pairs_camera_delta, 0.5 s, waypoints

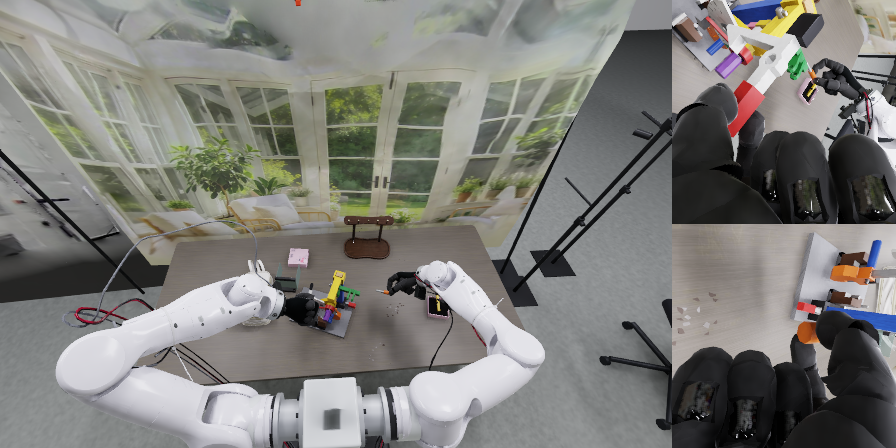R 209 267 1186, -83 55 6, -6 2 -100, 12, tips -12 -139 203, -1 -149 192, -10 -118 108, 4 -116 106, 15 -113 97. L -92 274 949, -2 28 96, 99 16 -2, 13, tips -8 146 195, -1 153 180, -8 128 111, 4 125 96, 20 119 86. Camera 1268, -1 -65 -76

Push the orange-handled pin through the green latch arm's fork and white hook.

R: position x=-23 y=+5 z=-94 rotation rx=-32.9 ry=-3.9 rz=+7.8 grip=-12 thumb thumb_x=+0 thumb_y=+0 thumb_z=+0 index index_x=+0 index_y=+0 index_z=+0 middle middle_x=+0 middle_y=+0 middle_z=+0 ring ring_x=+0 ring_y=+0 ring_z=+0 little little_x=+0 little_y=+0 little_z=+0 | L: position x=+116 y=+45 z=+63 rotation rx=-6.5 ry=+7.9 rz=+4.9 grip=-13 thumb thumb_x=+0 thumb_y=+0 thumb_z=+0 index index_x=+0 index_y=+0 index_z=+0 middle middle_x=+0 middle_y=+0 middle_z=+0
